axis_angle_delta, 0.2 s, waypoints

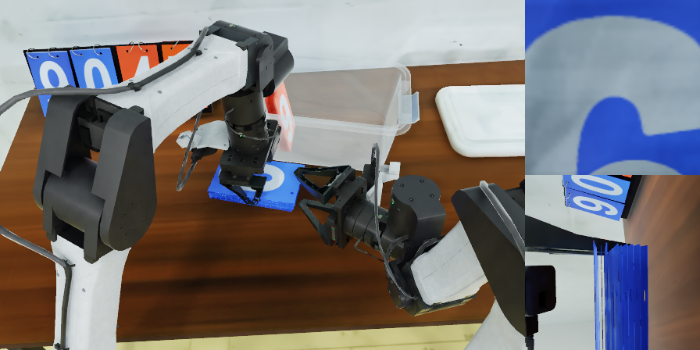R 314 -51 125, 63 77 -13, -6 -12 -99, 73. L 340 26 116, -6 -8 -99, 97 -23 -4, 76. Camera -118 -8 700, 63 3 -78, 2 -100 -3

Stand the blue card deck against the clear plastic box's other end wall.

right position: 1.1 0.8 0.6; rotation: 0.43 -0.77 -0.47 1.3; gripper: 7.3
left position: 0.7 0.0 1.3; rotation: -0.62 -0.59 0.51 2.4; gripper: 6.3
